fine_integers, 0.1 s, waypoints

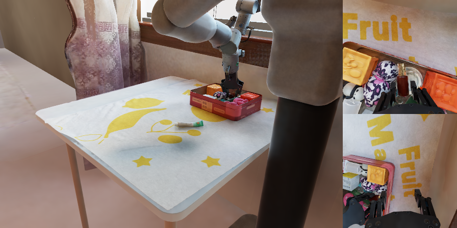R 468 -310 142, 10 26 -96, 20 -95 -23, 56. L 357 -210 48, 18 -43 -88, -92 -40 1, 29. Camera -225 623 384, 70 -60 -40, -65 -76 0
46784,-31034,14233,-28723,-2690,-1840,5602,35693,-21015,4803,23549,-15389,5809,2891

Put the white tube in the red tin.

46787,-31031,14239,-28716,-2679,-1838,5650,35678,-20879,6962,23502,-15518,5825,2824
